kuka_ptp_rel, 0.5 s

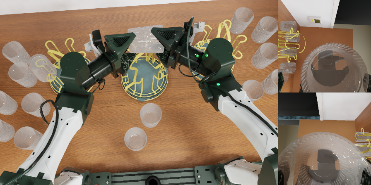R joints 16 81 51 30 -39 91, 376 -24 335, 57 82 0, 0 0 -100, 77. L joints -15 77 47 27 40 -90, 365 42 324, 58 -82 -3, 4 -1 100, 93. Camera 15 32 903, 34 0 -94, -6 -100 -2

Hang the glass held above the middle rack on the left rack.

R: PTP_REL {A1 0.04, A2 0.38, A3 0.09, A4 0.36, A5 -0.28, A6 0.00}
R: GRIP(36.0)
L: PTP_REL {A1 -0.57, A2 0.64, A3 -0.02, A4 1.12, A5 -0.65, A6 -0.42}
L: GRIP(93.4)
